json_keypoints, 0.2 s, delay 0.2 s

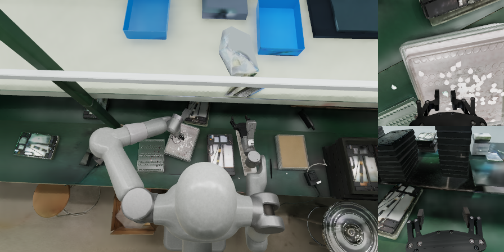R 459 -217 198, 95 15 -29, 16 -99 1, 71. L 379 136 53, 0 0 -100, -42 -91 0, 20. Camera 61 46 1282, 30 2 -95, 4 -100 -1
{"right": {"points": [345.5, -234.7, 232.8, 451.9, -172.5, 197.4, 466.1, -261.9, 198.4]}, "left": {"points": [379.0, 135.8, 172.6, 370.7, 117.8, 52.6, 387.7, 154.4, 52.7]}}

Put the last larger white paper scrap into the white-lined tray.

{"left": {"points": [380.7, 137.9, 188.6, 374.5, 118.7, 68.6, 387.4, 157.3, 68.6]}}
